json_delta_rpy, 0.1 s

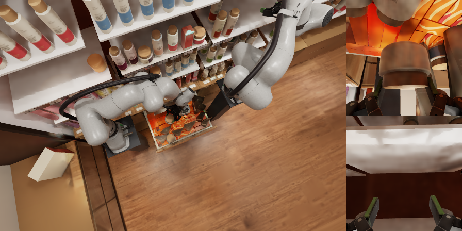R 246 -680 393, 85 0 -53, -1 100 -1, 91. L -13 64 -223, -25 66 -71, -93 -37 -1, 76. Camera -318 148 1120, 23 -9 -97, -38 -92 -1

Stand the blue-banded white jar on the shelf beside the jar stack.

{"left": {"position": {"x": 7.1, "y": 3.4, "z": 14.1}, "rotation": {"roll": -0.2, "pitch": -0.2, "yaw": -4.0}, "grip": 0.39}}
